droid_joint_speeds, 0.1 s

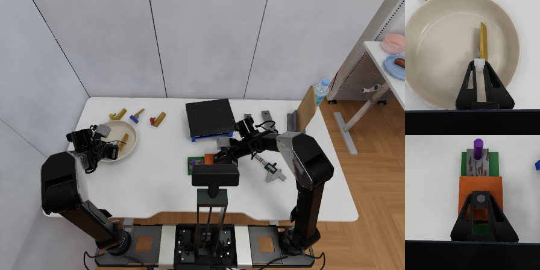R joints 30 112 -64 14 43 -54, 279 -42 60, -4 77 -64, 100 5 0, 22. L joints 21 94 -36 -11 -25 26, 341 380 57, 70 -16 -70, -26 -97 -4, 14. Camera -133 22 853, 56 -1 -83, 0 -100 1

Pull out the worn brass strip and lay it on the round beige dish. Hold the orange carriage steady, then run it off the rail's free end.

[0.00, 0.00, 0.00, 0.00, 0.00, 0.00, 1.00, 0.00, 0.09, 0.11, -0.20, 0.00, 0.00, 1.00]
